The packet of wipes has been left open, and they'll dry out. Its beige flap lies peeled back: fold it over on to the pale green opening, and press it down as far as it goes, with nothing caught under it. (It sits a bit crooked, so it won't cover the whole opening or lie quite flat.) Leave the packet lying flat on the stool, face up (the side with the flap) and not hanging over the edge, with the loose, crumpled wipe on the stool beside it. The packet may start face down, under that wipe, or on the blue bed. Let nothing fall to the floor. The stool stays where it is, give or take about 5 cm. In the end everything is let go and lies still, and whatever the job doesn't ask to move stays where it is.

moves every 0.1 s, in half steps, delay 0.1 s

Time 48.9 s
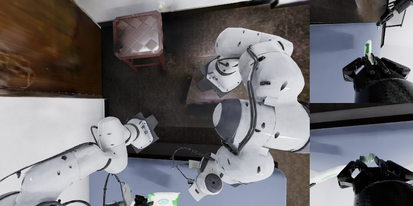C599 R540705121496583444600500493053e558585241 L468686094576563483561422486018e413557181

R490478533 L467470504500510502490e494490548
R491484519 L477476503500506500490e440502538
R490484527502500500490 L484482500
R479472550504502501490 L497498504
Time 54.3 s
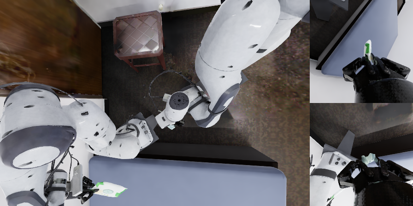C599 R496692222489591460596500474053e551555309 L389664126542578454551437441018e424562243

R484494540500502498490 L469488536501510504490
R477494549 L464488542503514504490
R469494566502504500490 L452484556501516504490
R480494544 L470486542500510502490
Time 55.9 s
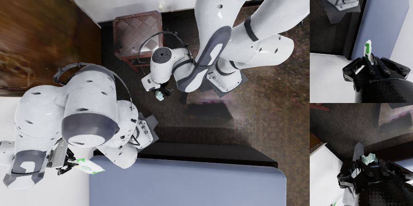C599 R481690265487593465594501467053e564557333 L365657166520582446527442423018e455571253

R486496547 L487492549502514502490
R482500556 L485494554504516503490
R478498572502502498490 L482490572504520503490
R487496549 L491490555502514502490
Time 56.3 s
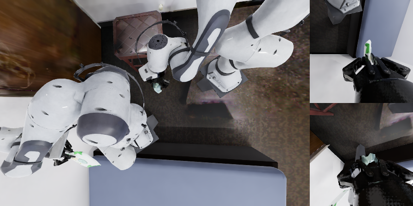C599 R477690279487593465594500466053e568559340 L362655180513582445517443419018e464574252

R490498545 L491494549502516502490
R488500557498500502490 L489496555502520502490
R484498577e525522542 L486496575501524504490
R491496551 L495496554500516502490
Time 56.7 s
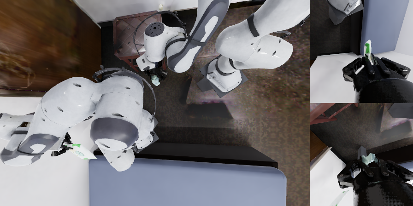C599 R475689291487593464594500466053e571561344 L360654192505583444506444417018e472577249

R494500548 L495498550500516502490
R492502557500498500490 L490498557502520502490
R490500577 L490498577502526502490
R495498552 L497498550502518502490e531520492
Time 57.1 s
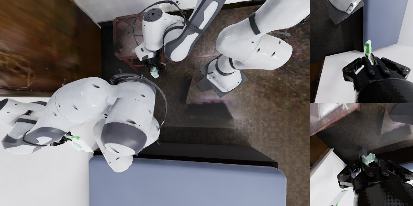C599 R473690303487592464594500466053e575564349 L359654204497583444493444418018e479579246

R498498546496500501490 L498498544500516502490e527520496
R500502557 L497498554500522502490
R500500579 L498500574500526502490
R501500553 L501500551502516502490
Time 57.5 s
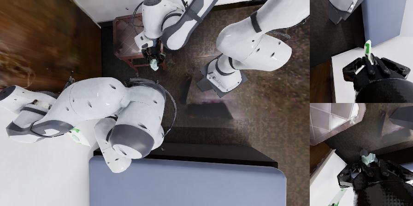C599 R473690313486592462594500466053e579566353 L359655214490582444483443419018e483581243

R502500547498500502490 L500500542502516502490
R505502555496500501490e523522523 L499498552502522502490
R508500578 L504498573501526504490
R505500553 L508500547500516502490
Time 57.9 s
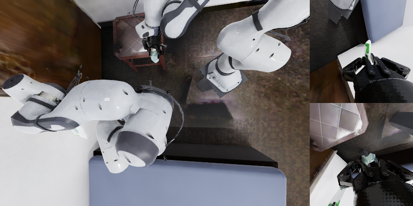C599 R475690327485590460594500466053e584569356 L360655227480582447470443423018e488582238

R504502547498498500490 L504500543500516502490
R507504553496498501490 L503500551502522502490
R512502576 L508500572502526502490
R511500552 L510502546502518502490
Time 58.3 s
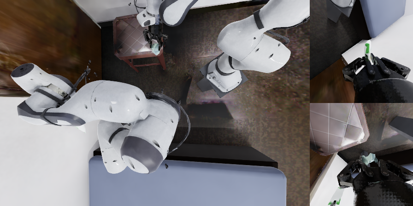C599 R476690339485589458594500466053e589573360 L362655238473582450459443429018e492583233

R506502547496500501490 L506500543502516502490
R502506557494500501490 L509500552502522502490
R506508575492498501490 L519502569502526502490
R504504549494498501490 L514502544502518502490
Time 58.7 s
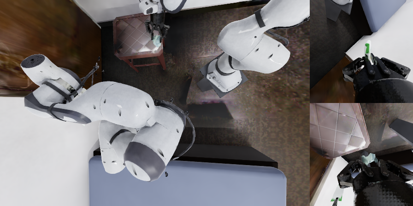C599 R478691351484587454594500467053e592577363 L365656249465581454449442436018e494583228

R488508543496496501490 L509500540502516502490
R479514554496494501490 L512500548500520502490
R476518573492494501490 L523502566502526502490
R485512548492496501490 L518502545502518502490
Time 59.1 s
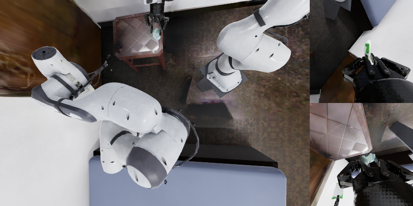C599 R475693362484585451595500470053e590583368 L369656259458581458441441445018e496583223

R484514544494496499490 L513502538502518502490e510508483
R479518552494494499490 L516502547502522502490
R473522569492494501490 L526502562502526502490
R479518548494496501490 L521500539502516502490
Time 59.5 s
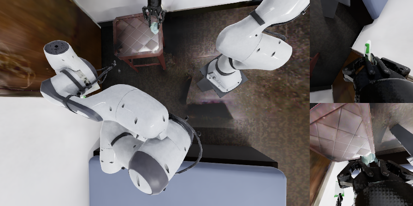C599 R471696373485583446596500473053e586590374 L373657268452580465434441454018e498584219

R486520547496496501490 L517500537502516502490
R485524552496494499490 L520500545502522502490
R479534568492492499490e448550527 L532502559502528502490
R484526542492494499490e459534517 L521502535502518502490
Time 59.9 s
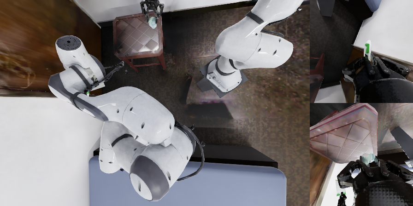C599 R468700383486580442597500477053e581598379 L379658277446580472428439465018e499584214

R490526531 L517502539504518503490
R498530530498498500490 L523502552502526502490
R501540536496498499490 L534504559502526502490
R499542524 L535504555502524502490
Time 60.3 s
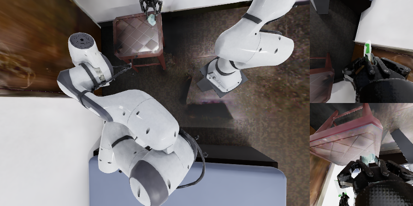C599 R467706390486578439598500479053e575604381 L385659286442579481425439477018e499584210

R498538514498498500490 L528504560502528502490
R501534510 L530504563504528503490
R500534512 L532504559504526503490
R503532508 L532504561502526502490
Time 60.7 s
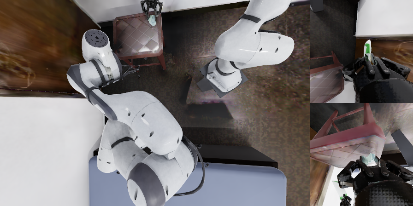C599 R467712392487577438598501479053e573610383 L391660297438578492423437492018e499583207

R499528504 L532504563502526502490
R499518504500500498514 L532502561501526504490
R499510504500500498513 L532504561503526504490
R502506502500500498513 L536506563503526504490
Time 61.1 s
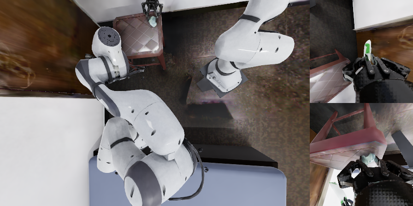C599 R466715392487577438598500479055e572612384 L398661308436577503423436505018e498581207

R504504501500500498521 L538504564503526504490
R504504501500500498512 L538504562503526504490
R502502500500500498511 L538504560503526504490
L521502537502516502490
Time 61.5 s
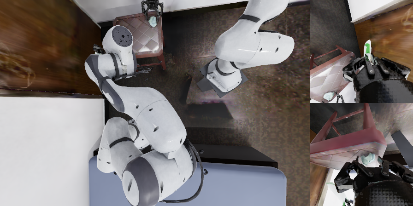C599 R467715392487578438598500479078e572612384 L409664322436575517428433520018e497580208

R501478504 L521502537504516503490
R505454507 L532504549503522504490
R509436507 L548508561505526505490
R508458503 L525502538503514504490
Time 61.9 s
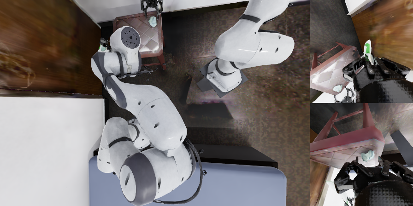C599 R467708394488578439598499480078e573609383 L416666331437573527433432530018e496580210

R516464504504494501500 L525502538503516504490
R523454509506490501500 L536504545503522504490
R532432516508488499500 L553510556505526505490e494496517
R523452511506492499500e504456482 L527504536504516503490
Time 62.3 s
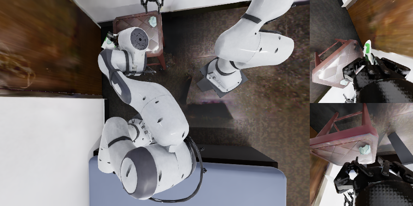C599 R471698397492581441599500486078e574603381 L425668339440571537440429538018e496580212

R506488499e495480491 L528506534506516503490
R497508494 L541510540505522505490
R498504498 L554516546507524505490
L530508532505514505490
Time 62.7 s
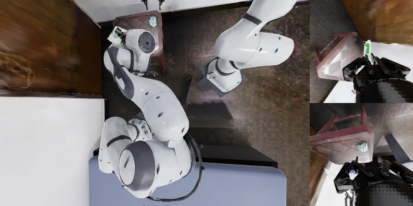C599 R472697396493581442599500487078e575599379 L434671346444569546447427544018e496580215

L519506527505512505490
L523510523505514505490
L525512524505512505490
L513506520505508505490
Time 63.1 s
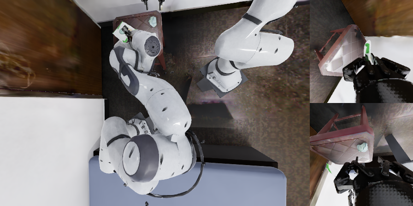C599 R472696397492581442599500487078e575599379 L439674350447566553453425547018e497582217

L511500520506508503490
L510500513504508503490
L507502511504506503490
L507500511504504503490
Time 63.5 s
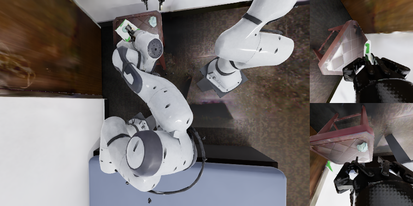C599 R472696396492581442599500487078e575599379 L442675352448565555456424548018e498584219

L506500513504504503490
L506500513504504503490
L505498511504504501490
L499494508
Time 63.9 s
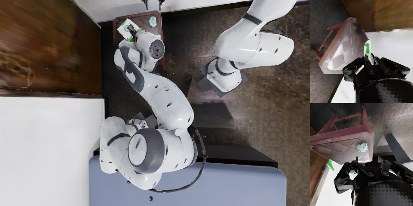C599 R472696396492581442599500487078e575599379 L444677354450564557458424549018e499585220

L495492505
L497492504
L497492504
L497492504
